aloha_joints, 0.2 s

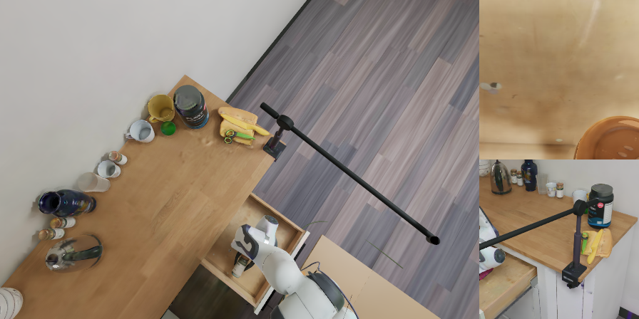R joints -16 26 -3 -140 59 120 58, 362 40 -131, -7 80 -59, -100 -9 0, 49. Camera 525 -169 1230, 12 -17 -98, -81 -59 0
[-0.285, 0.462, -0.044, -2.446, 1.037, 2.101, 1.007, 0.61]

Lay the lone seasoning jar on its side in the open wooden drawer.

[-0.294, 0.540, -0.034, -2.405, 1.059, 2.106, 0.978, 0.05]
